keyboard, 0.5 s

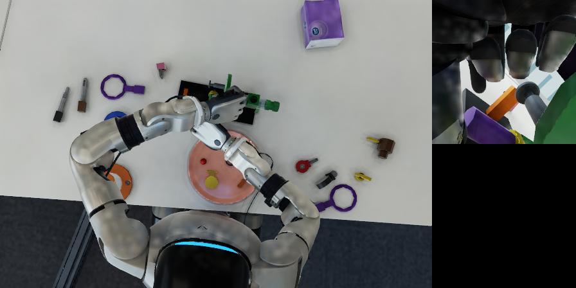R -33 865 171, -6 74 67, 88 35 -31, 38, tips -14 -72 126, -14 -123 125, -1 -82 78, 13 -84 74, 29 -88 66. L 23 768 208, 2 85 52, 98 8 -17, 8, tips 23 80 129, 20 101 128, 20 80 83, 32 82 74, 44 86 63. Camera 899, 0 99 12, 100 0 0

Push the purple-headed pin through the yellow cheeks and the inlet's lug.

R> a1 w2 z2 L> x8
